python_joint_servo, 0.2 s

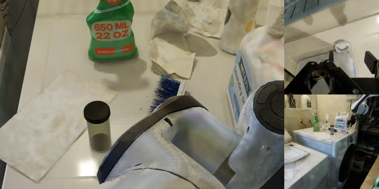R joints -8 -1 -15 -132 14 154 -24, 562 -231 67, 39 -8 -92, 19 98 0, 57. Camera 83 -93 756, 66 9 -74, 15 -99 1
arm.servo_j([-0.142, -0.021, -0.260, -2.303, 0.242, 2.696, -0.412])
arm.gripper.move(0.057)

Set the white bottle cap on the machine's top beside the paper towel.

arm.servo_j([-0.142, 0.004, -0.262, -2.282, 0.300, 2.717, -0.472])
arm.gripper.move(0.058)
